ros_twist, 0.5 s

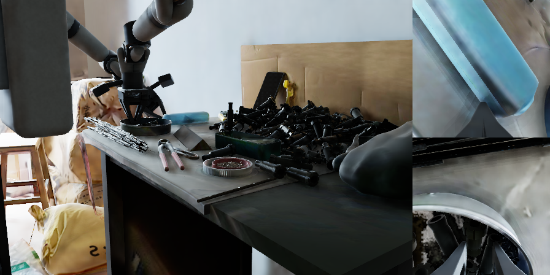R 295 262 29, 0 0 -100, 22 98 0, 20. L 426 325 19, 27 -77 -57, -65 -59 48, 0. Camera -178 -750 210, 57 80 -20, 82 -58 0

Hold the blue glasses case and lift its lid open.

right_twist: {linear: {x: 0.000, y: 0.000, z: 0.000}, angular: {x: 0.00, y: 0.00, z: 0.00}}
right_gripper: {position: 0.020}
left_twist: {linear: {x: -0.008, y: -0.017, z: 0.001}, angular: {x: -0.07, y: 0.19, z: 0.15}}
left_gripper: {position: 0.000}
